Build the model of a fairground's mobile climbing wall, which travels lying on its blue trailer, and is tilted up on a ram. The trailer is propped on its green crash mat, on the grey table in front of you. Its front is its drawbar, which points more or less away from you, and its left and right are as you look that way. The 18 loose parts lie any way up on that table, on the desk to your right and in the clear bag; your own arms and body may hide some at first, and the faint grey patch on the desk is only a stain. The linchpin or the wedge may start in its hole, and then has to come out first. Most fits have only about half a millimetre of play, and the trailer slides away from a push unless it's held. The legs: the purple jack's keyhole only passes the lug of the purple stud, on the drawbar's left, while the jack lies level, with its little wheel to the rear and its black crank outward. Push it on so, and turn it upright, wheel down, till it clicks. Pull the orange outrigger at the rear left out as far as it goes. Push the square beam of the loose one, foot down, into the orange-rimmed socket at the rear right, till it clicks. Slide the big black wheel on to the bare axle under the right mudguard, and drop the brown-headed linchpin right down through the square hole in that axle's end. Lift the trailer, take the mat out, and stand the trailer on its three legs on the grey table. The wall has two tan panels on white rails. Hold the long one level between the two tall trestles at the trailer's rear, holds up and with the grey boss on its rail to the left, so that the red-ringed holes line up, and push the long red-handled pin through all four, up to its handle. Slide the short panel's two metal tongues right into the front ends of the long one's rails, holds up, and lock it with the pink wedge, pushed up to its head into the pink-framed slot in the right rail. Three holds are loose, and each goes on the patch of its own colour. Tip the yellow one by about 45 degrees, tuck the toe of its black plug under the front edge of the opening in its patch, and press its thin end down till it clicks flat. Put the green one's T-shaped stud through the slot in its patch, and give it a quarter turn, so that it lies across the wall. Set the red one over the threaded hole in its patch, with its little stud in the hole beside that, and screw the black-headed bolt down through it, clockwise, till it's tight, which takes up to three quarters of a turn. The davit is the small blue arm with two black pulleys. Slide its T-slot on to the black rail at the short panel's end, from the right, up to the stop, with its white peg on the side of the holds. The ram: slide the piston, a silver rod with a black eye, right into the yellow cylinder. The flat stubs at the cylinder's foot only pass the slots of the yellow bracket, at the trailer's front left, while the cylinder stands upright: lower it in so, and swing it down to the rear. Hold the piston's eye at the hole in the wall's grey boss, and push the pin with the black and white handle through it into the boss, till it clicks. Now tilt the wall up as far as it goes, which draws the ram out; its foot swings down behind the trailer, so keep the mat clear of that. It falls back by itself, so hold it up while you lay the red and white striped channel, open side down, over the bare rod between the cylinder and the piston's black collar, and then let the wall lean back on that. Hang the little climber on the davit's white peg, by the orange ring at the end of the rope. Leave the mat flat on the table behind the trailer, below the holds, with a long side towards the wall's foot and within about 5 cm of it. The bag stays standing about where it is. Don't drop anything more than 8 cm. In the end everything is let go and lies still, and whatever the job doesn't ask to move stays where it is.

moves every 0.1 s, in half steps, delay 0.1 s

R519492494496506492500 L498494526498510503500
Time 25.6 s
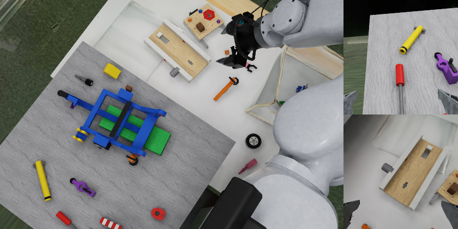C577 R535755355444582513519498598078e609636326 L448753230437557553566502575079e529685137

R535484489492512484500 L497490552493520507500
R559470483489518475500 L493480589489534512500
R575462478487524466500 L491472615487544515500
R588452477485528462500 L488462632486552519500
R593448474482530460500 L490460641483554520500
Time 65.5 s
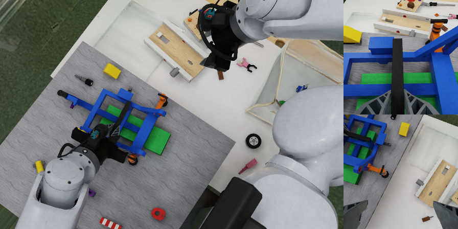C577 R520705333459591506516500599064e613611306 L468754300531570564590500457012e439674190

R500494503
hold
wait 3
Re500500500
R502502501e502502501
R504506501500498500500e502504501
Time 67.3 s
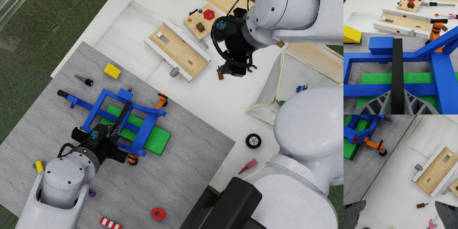C577 R530715332465594505504496600066e617618305 L468754300531570564590500457012e439674190

R527544483500488493500e511528505
R528546478499486492500e510530507
R530548475497484490500e509530509
R530550475497484490500e509530509
R532552473500482490500e509532509
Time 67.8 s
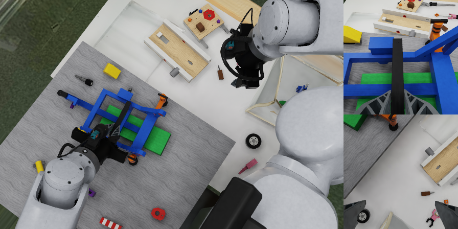C577 R539727328473596501491496600066e620624306 L468754300531570564590500457012e439674190

R532552469500480490500e507534507
R530552462498478489500e506534509
R531552461498478489500e505534511
R530550458498476489500e503534510
R530550458497474488500e502534511
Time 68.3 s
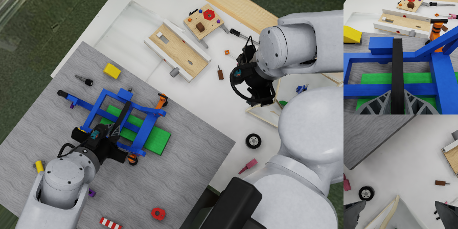C577 R549742319485599498469498595066e621633308 L468754300531570564590500457012e439674190

R530548458498472489500e501536513
R531546461501472488500e500534510
R530544458499470487500e499534512
R528542458498468489500e497534515
R528540461500468490500e495532514
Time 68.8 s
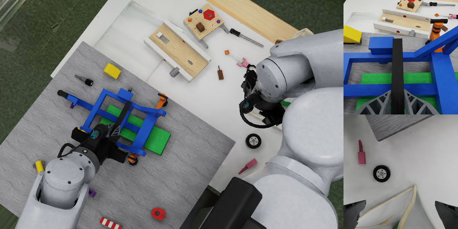C577 R558753310498600496444502583066e621641311 L468754300531570564590500457012e439674190

R527536463503468490500e495530514
R526534464504466491500e492530514
R523530468504464491500e492528514
R524526470504464491500e491528516
R520522475506466492500e489526515
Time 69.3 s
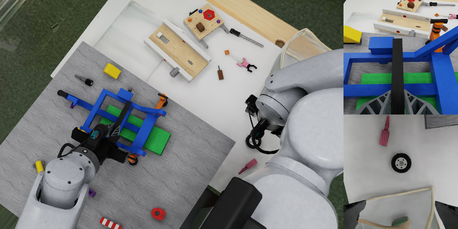C577 R565761302507600501423505563066e620648313 L468754300531570564590500457012e439674190

R519520477506466492500e488524516
R517518480507464493500e488522516
R513514485509464494500e488520516
R512510487509466494500e487518515
R509508491510466497500e487516515
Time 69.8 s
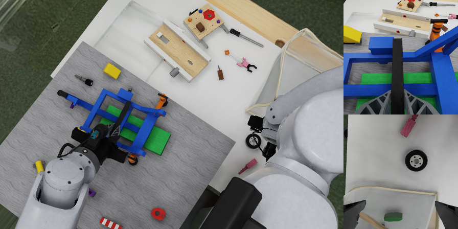C577 R570766298512599512407507536066e618653317 L468754300531570564590500457012e439674190

R506506495510466497500e487512515
R506502495510466497500e487512515
R502500497510468500500e487510515
R502498497510468500500e487508515
R500496497512470501500e487508515
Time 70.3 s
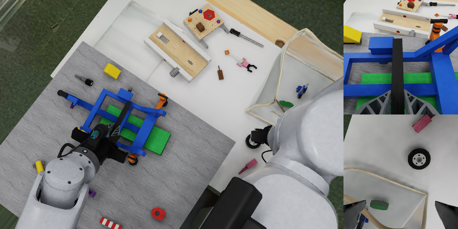C577 R572766297507597525400506507066e615656320 L468754300531570564590500457012e439674190

R497494500512472501500e488508513
R496492502510472503500e488504513
R494490501510474503500e488502513
R497488498510476503500e488502513
R493488500509478504500e489502512
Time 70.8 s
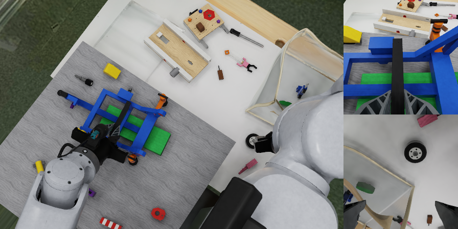C577 R571764297497593536402504482066e612658323 L468754300531570564590500457012e439674190

R493488500509478504500e489498512
R493486500509480504500e489498512
R494486501506482505500e490498510
R494488501506484505500e490496510
R497488498506486505500e493498507
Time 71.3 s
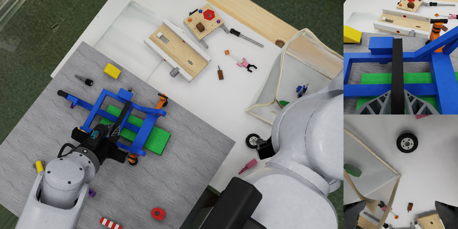C577 R568760297486590542406502465066e610658325 L468754300531570564590500457012e439674190

R496488499505488504500e493498507
R497488500506488502500e493498507
R496490499505490504500e494498505
R496492499503492502500e495498504
R499494502503494502500e496498505
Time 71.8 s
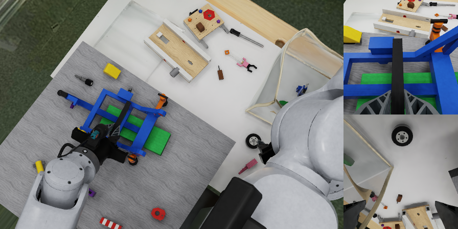C577 R567757296478587544411500455066e609658326 L468754300531570564590500457012e439674190

R499496502e496498505
R500498503500496500500e498498503
Re499498502
hold
hold
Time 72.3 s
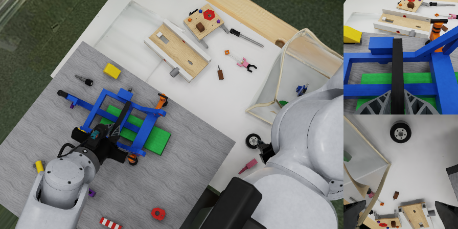C577 R566757296476587544412500453066e608657327 L468754300531570564590500457012e439674190

hold
hold
R500512500
R500524500
R499530502
R499530502
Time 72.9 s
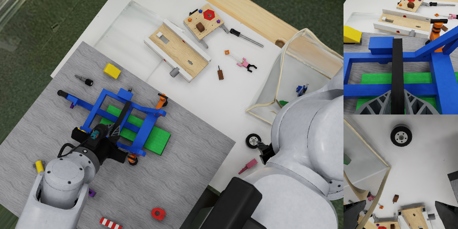C577 R567760296476587543412500452066e609658325 L468754300531570564590500457012e439674190

R499530502
R499530502
R498520503
R498522503e516514477
R499528502e517518473
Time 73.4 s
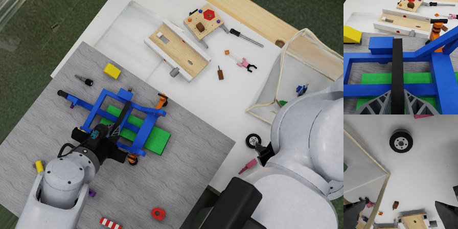C577 R566766296476587543412500452066e613662321 L468754300531570564590500457012e439674190

R506530499
R501530498
R499530502
R500530500
R500522500
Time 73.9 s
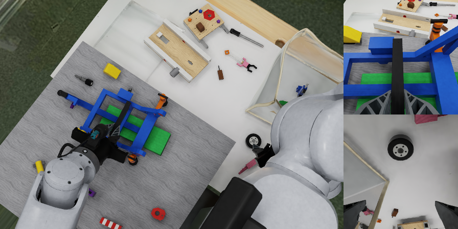C577 R567773296476587543412500452066e616666316 L468754300531570564590500457012e439674190

R500522500
R500526500
R500530500
R498530499
R498528499
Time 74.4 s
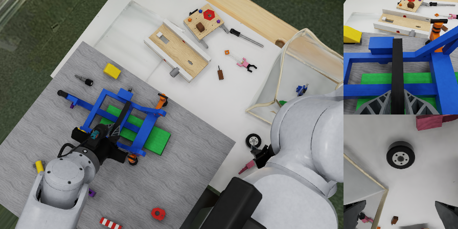C577 R567780296476587544412500452066e617670312 L468754300531570564590500457012e439674190

R500526500
R500524500
R500522500
R498518499
R500516497
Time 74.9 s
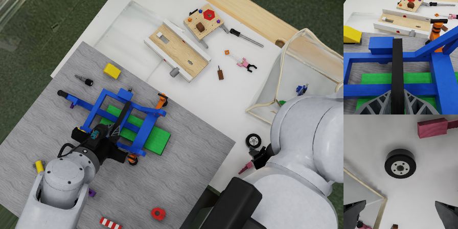C577 R567785297476587544412500452066e617674309 L468754300531570564590500457012e439674190

R500516497
R501516498
R500514500
R500512500
R498510499
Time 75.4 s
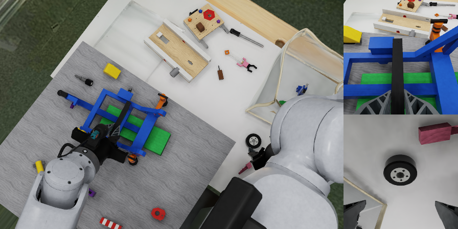C577 R567789297476587544412500452066e618676307 L468754300531570564590500457012e439674190

R498510499
R498510499
R501508498
R501508498
R500508497
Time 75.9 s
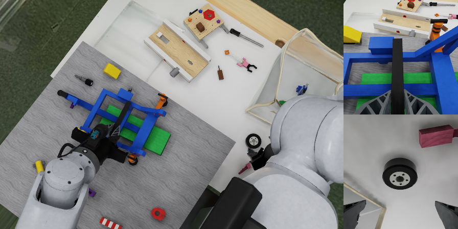C577 R567791297476587544412500452066e618677306 L468754300531570564590500457012e439674190

R498508499
R498508499
R500506500
R501506498
R500508497
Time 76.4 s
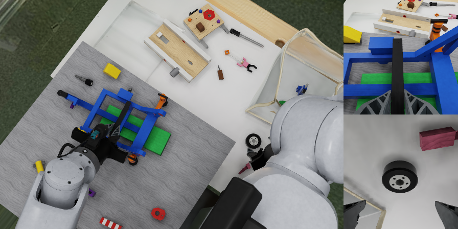C577 R567792297476587544412500452066e617678305 L468754300531570564590500457012e439674190

R500508497
R498508499
R500506500
R500504500
hold
